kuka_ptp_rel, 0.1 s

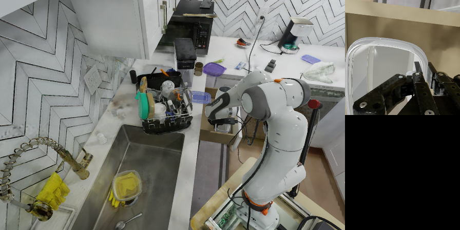R joints -21 17 -8 -137 4 154 13, 431 -241 -126, -3 0 -100, 70 71 -2, 13. Camera 51 477 872, 50 -42 -76, -64 -76 0

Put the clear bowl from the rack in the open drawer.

PTP_REL {A1 -0.08, A2 0.23, A3 0.07, A4 0.08, A5 0.05, A6 0.14, A7 -0.06}
GRIP(0.0)
